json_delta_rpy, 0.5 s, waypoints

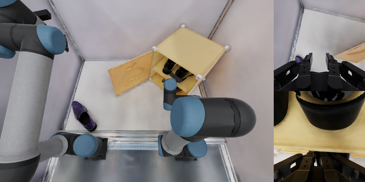R 459 -230 108, 50 -20 -84, -63 -75 -20, 6. L 411 396 527, 32 -3 -95, 17 -98 9, 30. Camera -79 8 960, 50 2 -87, 1 -100 -2

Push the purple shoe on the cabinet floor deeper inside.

{"right": {"position": {"x": 2.6, "y": 1.9, "z": 1.1}, "rotation": {"roll": -3.9, "pitch": 3.3, "yaw": -0.6}, "grip": 0.35}, "left": {"position": {"x": 0.2, "y": 0.0, "z": -0.1}, "grip": 0.35}}
